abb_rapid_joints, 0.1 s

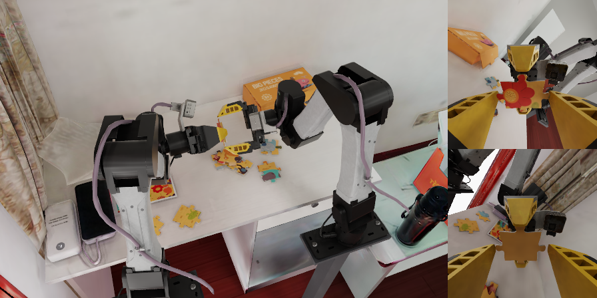R joints 8 107 34 69 -81 -48, 302 -32 159, 2 100 0, 72 -1 69, 76. L joints -16 110 38 72 74 -46, 303 -14 158, -1 -100 -1, -69 0 72, 75. Camera -301 187 852, 61 -21 -77, -33 -94 0
T_ROB_R: MoveAbsJ [8.0,106.9,34.3,68.5,-81.3,-48.0], vmax, fine, tool0;
T_ROB_R: g_MoveTo 75.9;
T_ROB_L: MoveAbsJ [-16.0,110.2,37.8,71.7,74.2,-45.8], vmax, fine, tool0;
T_ROB_L: g_MoveTo 74.7;

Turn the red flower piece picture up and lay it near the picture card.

T_ROB_R: MoveAbsJ [8.0,106.7,34.4,68.2,-81.3,-48.1], vmax, fine, tool0;
T_ROB_R: g_MoveTo 87.2;
T_ROB_L: MoveAbsJ [-16.0,109.9,37.8,71.5,74.2,-45.7], vmax, fine, tool0;
T_ROB_L: g_MoveTo 68.3;
